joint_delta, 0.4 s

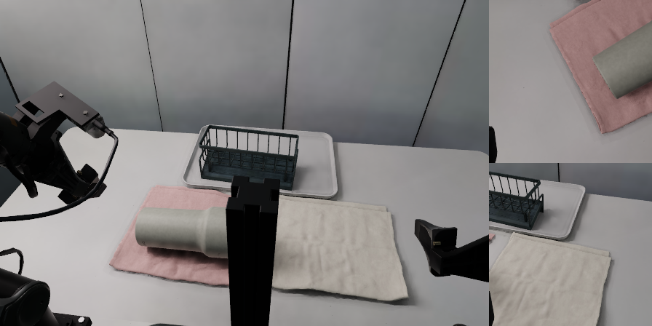R joints 1 0 -29 12 61 -13, 107 -266 273, 88 20 -44, 23 -97 1, 100. L joints -12 36 -40 1 63 20, 168 272 259, 58 -11 -81, -47 -86 -22, 100. Camera -223 -34 614, 77 9 -63, 12 -99 0

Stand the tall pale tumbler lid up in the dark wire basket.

R529519499503457499500 L373744415500484651500
